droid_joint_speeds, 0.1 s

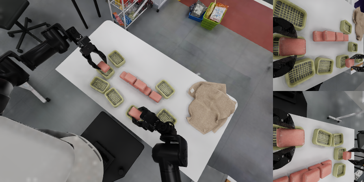R joints -13 -46 34 -122 -3 34 62, 325 -57 80, -3 70 -72, 100 5 0, 54. L joints -26 53 -24 -70 10 -8 -84, 438 317 83, -1 -69 -72, -100 2 0, 53. Camera 263 -115 839, 22 18 -96, 62 -79 -1

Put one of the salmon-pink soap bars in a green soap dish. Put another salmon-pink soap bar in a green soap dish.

[0.09, 0.05, 0.05, 0.17, 0.07, -0.20, -0.14, 0.59, -0.07, -0.15, -0.05, 0.32, -0.12, -0.23, 0.02, 0.59]
